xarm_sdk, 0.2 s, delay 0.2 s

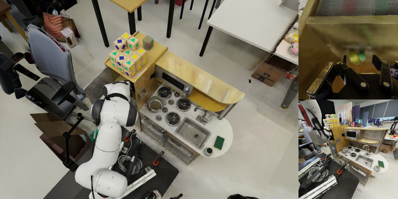R 636 377 200, 75 -9 -65, 3 99 -11, 65. Camera 90 -229 1515, 35 30 -89, 65 -76 0
arm.set_servo_cartesian([636.4, 376.7, 200.2, -170.7, 48.6, -174.7])
arm.set_gripper_position(657)

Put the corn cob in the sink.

arm.set_servo_cartesian([637.0, 373.3, 199.5, -170.5, 48.2, -174.6])
arm.set_gripper_position(655)
